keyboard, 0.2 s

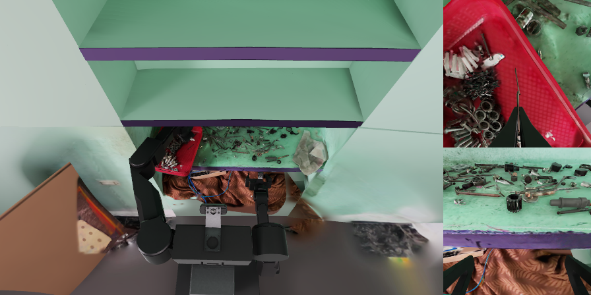R 203 1245 608, 1 34 94, 100 0 -1, 99. L -204 1160 806, 12 98 14, 67 2 -74, 2. Camera 1258, 0 84 54, 100 0 0

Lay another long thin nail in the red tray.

L> a3 f22 w2 q5 x2
